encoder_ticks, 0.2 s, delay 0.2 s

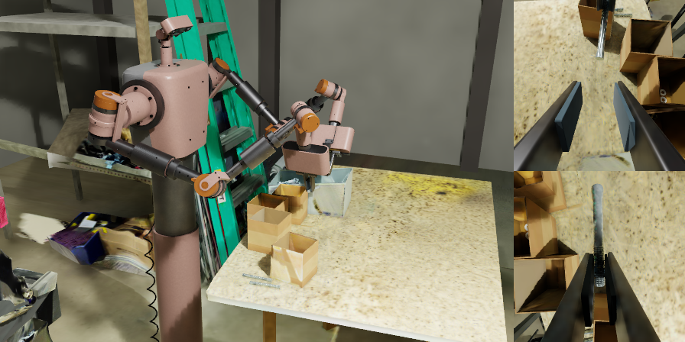R joints 163 -91 -113 -61 46 115 -46, 552 -96 217, 5 33 -94, 99 -14 1, 9. L joints -140 -97 121 -79 -54 97 41, 566 39 230, -1 -64 -77, -100 3 -1, 27. Camera 948 -1676 862, -32 88 -34, 94 34 0
3898,1010,760,1358,2571,3359,1530,9,454,943,3424,1146,1438,3147,2518,27

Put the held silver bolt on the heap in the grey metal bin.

3929,956,785,1449,2528,3343,1446,0,462,928,3477,1184,1440,3083,2509,28
